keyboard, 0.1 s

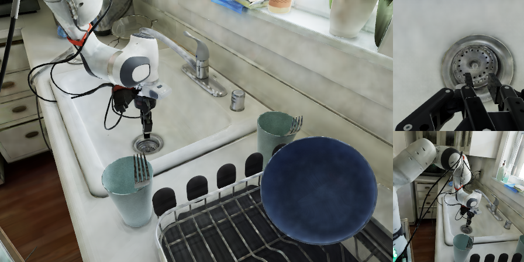R -182 625 732, -8 99 -10, -29 8 95, 26. Camera 486, 0 64 77, 100 0 0

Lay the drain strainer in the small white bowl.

> a1 f12 s1
